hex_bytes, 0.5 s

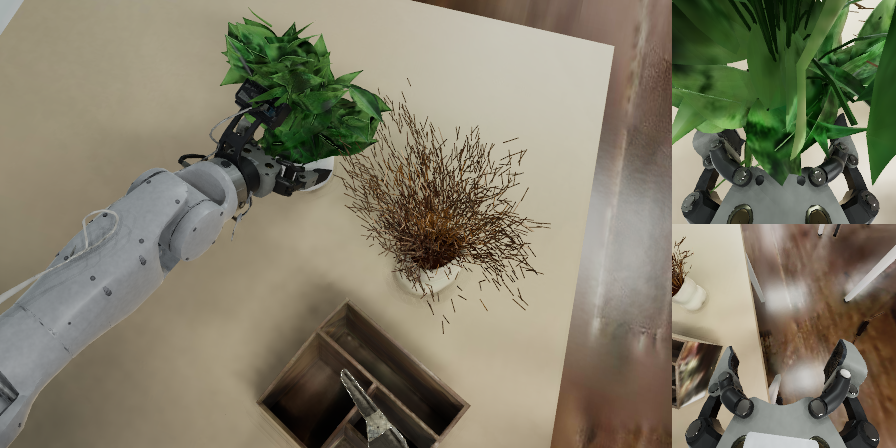R 336 712 31, 38 58 72, 87 3 -48, 121. L -63 831 534, 52 50 69, 80 0 -60, 120. Camera 905, 0 90 44, 100 0 0

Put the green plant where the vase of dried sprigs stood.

8008008008008008000008167FE8AC800800800000
